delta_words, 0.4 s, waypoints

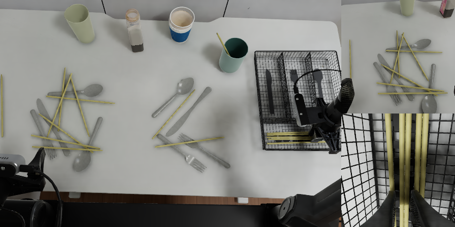R 435 823 225, -1 98 -19, 0 19 98, 14. L -297 578 119, 1 56 83, 100 4 -3, 100. Camera 845, 2 94 33, 100 -2 0

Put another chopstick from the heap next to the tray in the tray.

R left 27 up 59 away 15 tipaway 1 ccw 2 close 1 L right 0
